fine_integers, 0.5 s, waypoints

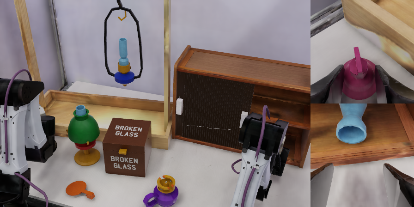R 453 -386 49, 98 -17 -14, -18 -98 -3, 62. L 322 453 26, 61 75 -25, 77 -63 0, 36. Camera -545 -301 884, 79 26 -55, 31 -95 0
45349,-38626,4907,22951,-2363,19969,6209,32172,45345,2552,-19356,-9222,-14964,3639

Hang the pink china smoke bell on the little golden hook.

45349,-38627,4909,22966,-2362,19963,6164,32348,45408,13570,-19323,-9294,-14922,2484
